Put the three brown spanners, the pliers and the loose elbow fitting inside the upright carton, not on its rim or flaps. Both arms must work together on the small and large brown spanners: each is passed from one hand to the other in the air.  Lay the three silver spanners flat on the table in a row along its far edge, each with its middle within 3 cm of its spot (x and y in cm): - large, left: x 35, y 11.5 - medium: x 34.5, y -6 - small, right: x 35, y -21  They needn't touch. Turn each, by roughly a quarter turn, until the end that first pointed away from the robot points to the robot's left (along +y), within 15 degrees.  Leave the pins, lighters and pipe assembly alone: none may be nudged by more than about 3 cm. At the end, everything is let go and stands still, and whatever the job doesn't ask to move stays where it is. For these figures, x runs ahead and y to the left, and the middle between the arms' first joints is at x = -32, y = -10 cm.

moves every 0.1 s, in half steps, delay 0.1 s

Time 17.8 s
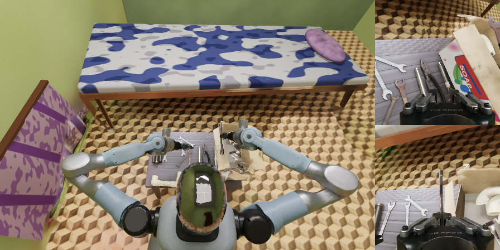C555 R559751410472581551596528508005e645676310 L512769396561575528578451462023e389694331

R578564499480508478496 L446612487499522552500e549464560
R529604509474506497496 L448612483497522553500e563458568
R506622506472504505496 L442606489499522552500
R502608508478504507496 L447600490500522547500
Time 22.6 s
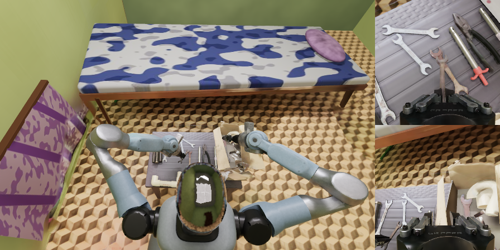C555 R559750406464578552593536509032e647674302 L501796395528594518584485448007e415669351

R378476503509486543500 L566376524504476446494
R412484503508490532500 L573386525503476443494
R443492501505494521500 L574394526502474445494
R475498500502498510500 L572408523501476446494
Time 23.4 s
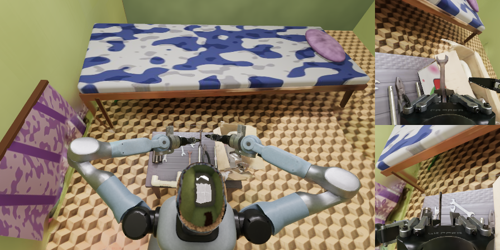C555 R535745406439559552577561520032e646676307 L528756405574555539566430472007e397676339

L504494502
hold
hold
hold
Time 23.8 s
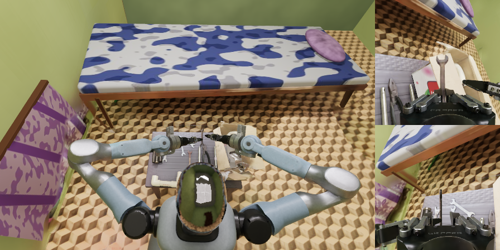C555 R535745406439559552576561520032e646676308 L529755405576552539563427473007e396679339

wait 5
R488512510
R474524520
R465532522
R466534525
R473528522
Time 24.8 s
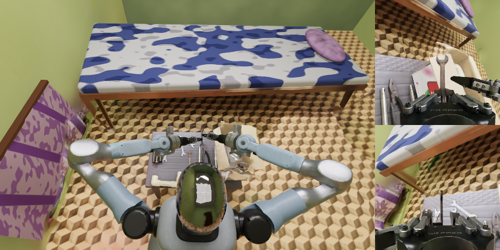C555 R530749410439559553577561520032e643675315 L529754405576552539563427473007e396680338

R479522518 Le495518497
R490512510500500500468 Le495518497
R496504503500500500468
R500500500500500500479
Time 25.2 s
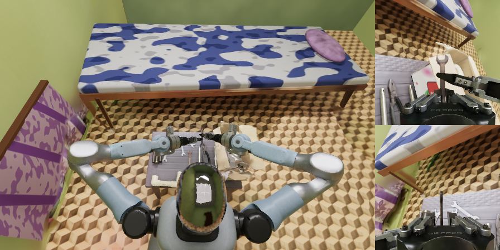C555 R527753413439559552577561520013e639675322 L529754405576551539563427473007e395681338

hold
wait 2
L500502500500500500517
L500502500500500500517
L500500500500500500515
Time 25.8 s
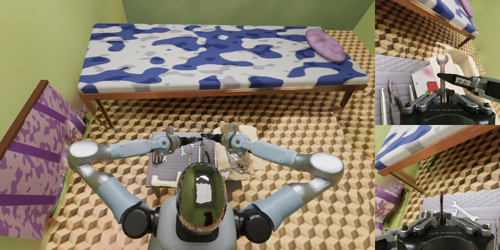C555 R527753413439559552577561520005e639675322 L529754405576551539563427473014e395682338

L500500500500500500505
hold
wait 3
R523498499499502493497 L479486489
R547496498497504485497 L459472478
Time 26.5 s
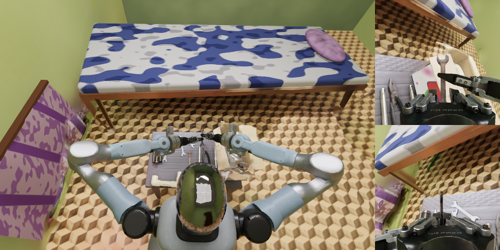C555 R528753413440560552577560520005e640674321 L528754405576551539563427473023e395681337

R585488498495508472497 L423506486496498516500
R611484496495508463497 L401548495492498532500
R626478497494510460497e520490450 L393580513491496543500
R632480496493512458496e515492458 L398596525492496545500
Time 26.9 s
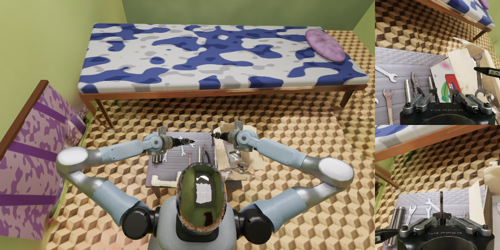C555 R546752412458575552590542513005e642671314 L512760403567564538574437477023e390679330

R627492500492510460496 L403604530489496546500e521496529
R623506503489510462496 L401608529489494546500e528500537
R579566506480510478496 L403608530489496546500
R528608511477506497496 L403610525489496546500
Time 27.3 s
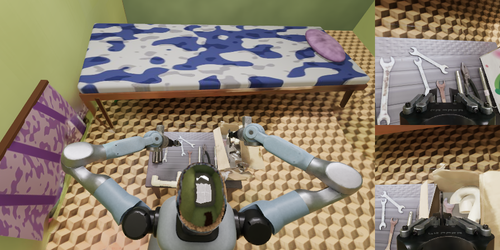C555 R571754412483587547599516505005e643669311 L491781408540585534592464483023e394678335

R504624505475504505496 L403606528490496544500
R501610507478504507496e470508561 L405604524488496544500
R491584509484502512496 L428578520491496534500
R494570508490502515496 L452554513495498522500
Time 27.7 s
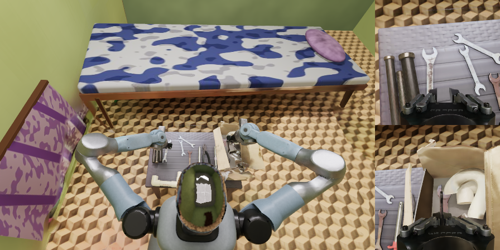C555 R571775413481592533598520500005e638670322 L473801413511595528599492487023e403678345

R494554508492500514496 L477526506497500510500
R493546505492500514496 L491510500
R497524505496500507496
R503508504e494496506
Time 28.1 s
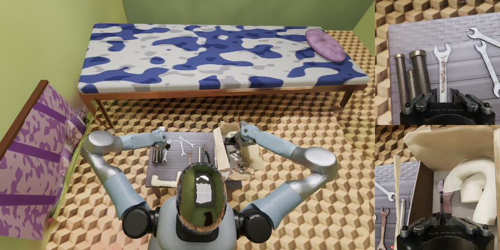C555 R569786414472592528595530499005e636674326 L468806414504596526599499487023e407680349

hold
hold
hold
hold
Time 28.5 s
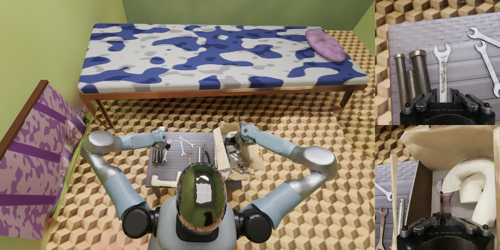C555 R569786414472592528595530499005e636673327 L468806414504596526599499487023e407680349

hold
R500500500500500500518 L503520504
R500500500500500500518 L504538509
R507476495504502493515 L503548511
R514454491507502483505 L500546513
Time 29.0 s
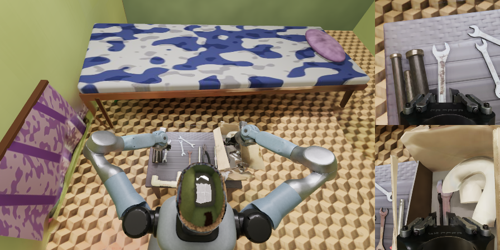C555 R570785414473592528596529498020e636672326 L469811415505597526599499487023e409682351

R512410482517500484500e517458448 L499534511
R512384473523498487500 L498522508
R491374461526496494500 L499510506502498501477
R468376458528494499500 L500504504502498501477
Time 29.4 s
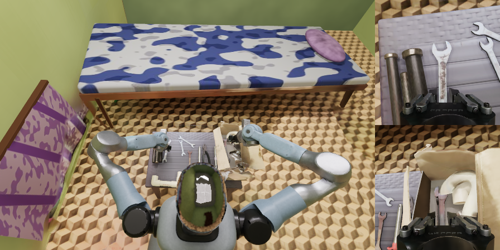C555 R573767411483590540598519500022e639666317 L469817417504597526599499487019e411686353

R416424457517490502500 L498504499499498502486
R375468463507488504500 L498502499499500502494
R359502459499486502500 L498490499500500500493
R363514463497488501500 L498476499500500500493
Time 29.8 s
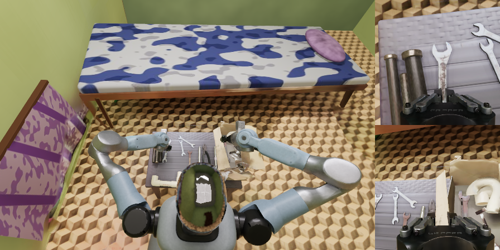C555 R555753404479585548598520507022e638662314 L469817417504596526599500488007e411685353

R376546470493494496500 L497452501
R388574476488498493500e412514623 L501434503
R413606485483502489500e411552627 L502438505
R428620495480506487500 L504452505
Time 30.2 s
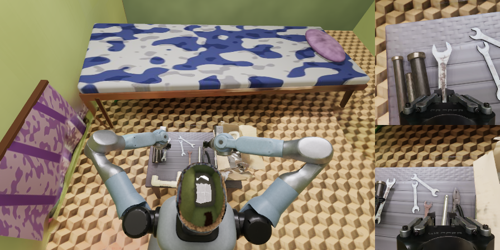C555 R533761399479588544598518509022e624657333 L468810416503597525599500488007e410681351

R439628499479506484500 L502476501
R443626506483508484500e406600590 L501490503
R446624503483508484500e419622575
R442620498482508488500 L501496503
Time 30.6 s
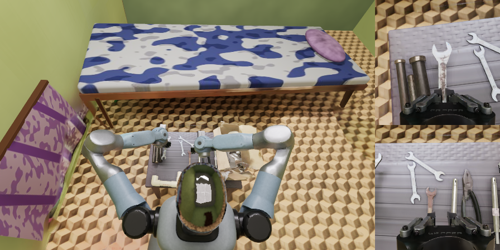C555 R519789398493595531600507503022e601673356 L469804417504597526599500487007e409678350

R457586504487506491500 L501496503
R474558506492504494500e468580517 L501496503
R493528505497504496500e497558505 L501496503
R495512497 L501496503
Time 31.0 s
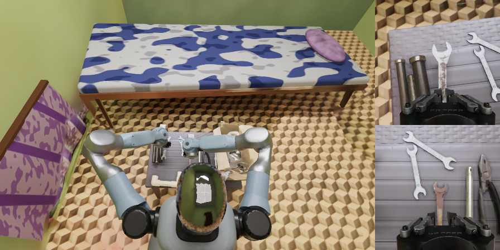C555 R511805399500597524600501499022e589690363 L469804417504597526599500487007e408678350

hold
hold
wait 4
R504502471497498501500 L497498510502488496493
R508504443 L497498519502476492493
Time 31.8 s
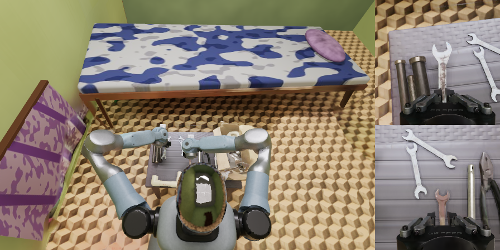C555 R511806398499597523600501498022e590693363 L469803417504596526599499489007e408679349

R505538457e522558493 L490496536504460488493
R500570487e511588492 L487496545506448485493
R503564495 L486496552508442486493e487552500
R499534502 L487498550507440488493e488564501
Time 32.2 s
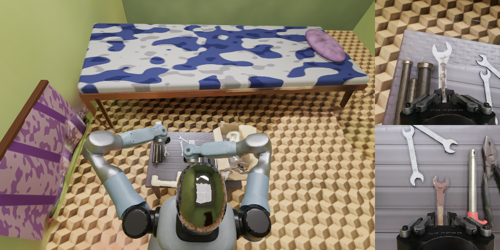C555 R512814393499597522600501499022e593702362 L467802425503595531598490520007e408682350

R497512505500498500478 L493500546504438488493
R498506499500498500478e505522496 L493502544502438492493
R499504497500500500487e507524495 L493502546501438494493e518580517
R498502495500500500494 L494506540499438493493e526586519
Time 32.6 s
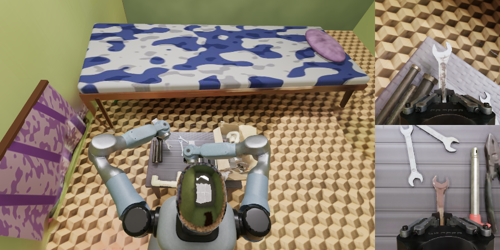C555 R512816394499597522600501500008e593705362 L464801433496594533582484556007e408691351

R498484495500500500494 L494508540498436495493
R500466496500500500494 L494506540498436499493
R497450501 L494506540498438499493
R496446503 L493510539496438498493
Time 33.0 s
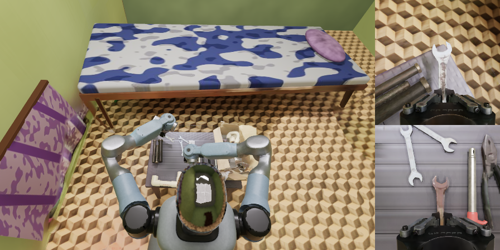C555 R512813393500598522600501499008e594705361 L462802441484595527548483586007e416705356

R496466500 L486528538496438500493e582554528
R496488500e506506497 L488544539497438501493e598560525
Re504512497 L492564519496462498493
L491568504498488499493
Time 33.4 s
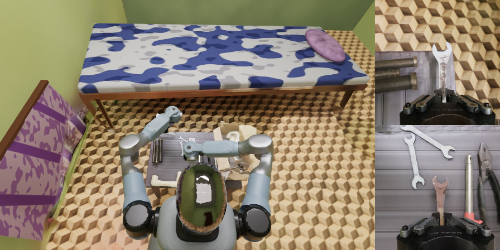C555 R512807393499597523600501499008e595703361 L461807449474595516504485599007e434715362

L489552499
L499532497e511538492
L506512501e508530493
L507510495
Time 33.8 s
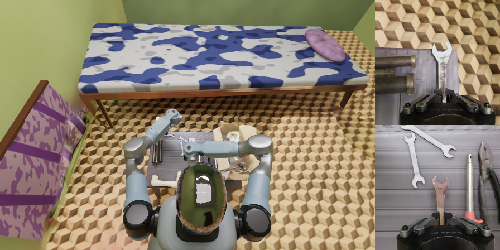C555 R512807393499597522600501499008e596703361 L459815449474595515501485599008e438721362

L504504497
hold
hold
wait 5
R510474503504496502494 L502500501500500500517
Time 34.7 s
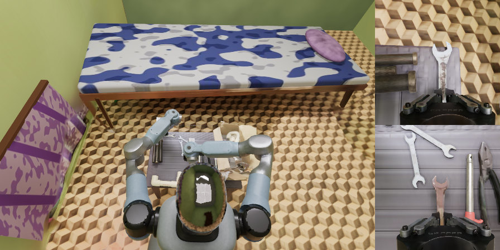C555 R512807393499597522600501499008e596703361 L459816449474596514501486599008e438723361

R519450508507492504494 L502500501500500500517
R530406516514488508494 L506476497500500500514
R537378515518484509494 L510452494500500500505
R542362518520486513494 L554436488505518498500
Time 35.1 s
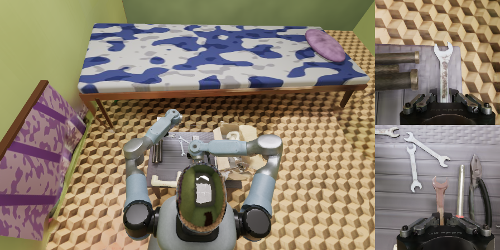C555 R516798394496596527600503504008e603698358 L460815448474596514501486599022e438723362

R540362515520490518494 L591438478508536498500
R543362516520496522494 L628464464502550496500
R543360516519500524494 L638484463497558496500
R567376520515502519494 L632504462484554500500
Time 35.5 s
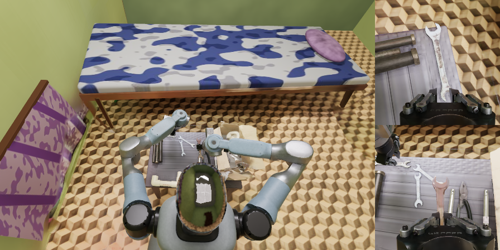C555 R527766399481589540598516512008e626686342 L480804443481596522526484595023e436718362

R584392525513504514494 L626514463475548505500
R613434531510508503494e566506402 L589512477479530505500
R626464531505508496494e552510412 L552510487484518505500
R640494532501510489494 L514506499492506502500
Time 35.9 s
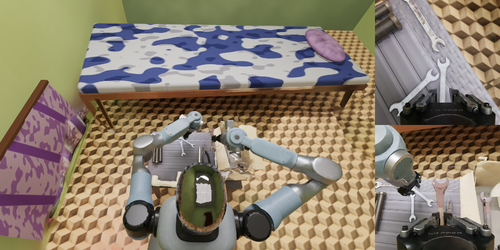C555 R546749404477585548597520511008e641684322 L503806436485598513554497584023e450718365

R644504536500510487494 L504502502
R612554528488510484494 L494500503
R583594526477510483494 L496500503
R541624517469508486494
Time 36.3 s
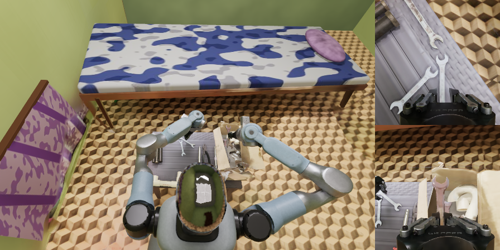C555 R571754410489589545599511504008e645686314 L504807436484598511556500583023e453718366

R519628515470508488494e457488581
R502606510476504494494e461488565
R506578510484504496494
R503558511491502500494
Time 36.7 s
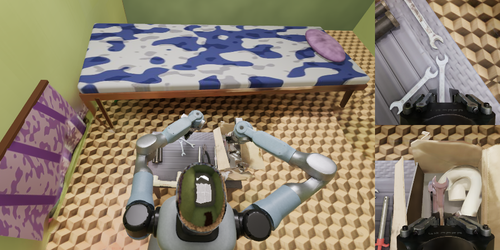C555 R574777412496596528600504500008e639686326 L504807436484598511556499583023e453718366

R500554504492500502494
R501530503e490496515
R501512503e493488510
R500498504
